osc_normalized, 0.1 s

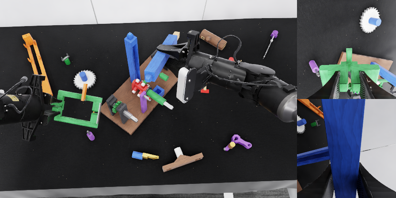R 368 -42 234, 54 81 -21, 38 -2 93, 24. L 278 229 166, 45 -29 -85, 82 -23 52, 23. Camera 2 -3 704, 47 0 -88, -4 -100 -2

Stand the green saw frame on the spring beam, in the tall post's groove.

[-0.003, -0.015, -0.017, 0.053, 0.088, -0.029, 1.00, -0.007, -0.025, 0.029, 0.027, -0.079, -0.068, 1.00]
